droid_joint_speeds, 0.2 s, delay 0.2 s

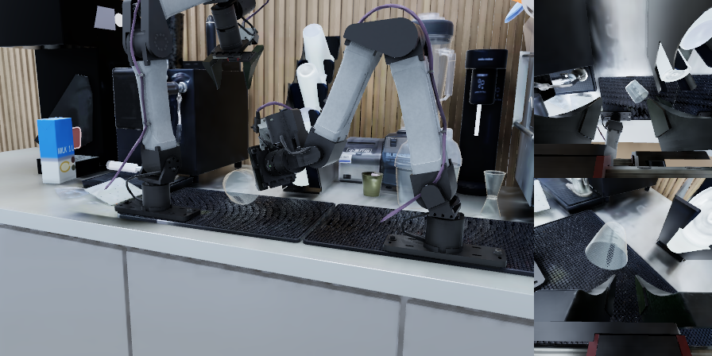R joints 83 105 37 50 37 1, 149 102 73, 68 69 -25, 73 -66 17, 36. L joints -15 85 107 -85 -8 -12, 275 252 305, 48 1 -88, -1 -100 -2, 87. Camera -831 -329 306, 90 39 -21, 40 -92 0

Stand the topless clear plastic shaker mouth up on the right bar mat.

[-0.11, 0.22, 0.16, 0.08, -0.11, -0.04, 0.58, 0.00, 0.00, 0.00, 0.00, 0.00, 0.00, 0.00]
